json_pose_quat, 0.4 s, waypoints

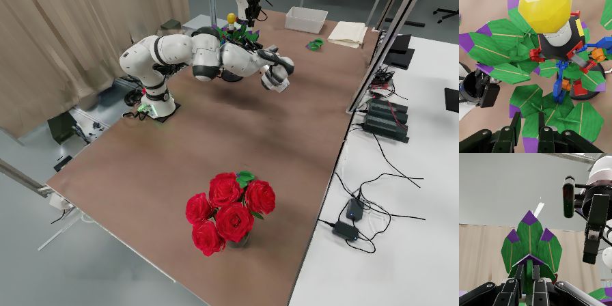R 306 -52 281, -85 26 46, 29 96 -1, 16. L 273 69 318, 15 -49 -86, -82 43 -38, 24. Camera 859 -1159 866, -32 51 -80, 86 50 -3
{"right": {"position": [0.306, -0.052, 0.281], "rotation": [0.846, -0.079, -0.513, -0.123], "gripper": 0.016}, "left": {"position": [0.273, 0.069, 0.318], "rotation": [0.055, 0.467, -0.844, 0.257], "gripper": 0.024}}

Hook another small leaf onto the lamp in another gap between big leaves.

{"right": {"position": [0.322, -0.056, 0.284], "rotation": [0.848, -0.081, -0.510, -0.121]}, "left": {"position": [0.272, 0.069, 0.318]}}
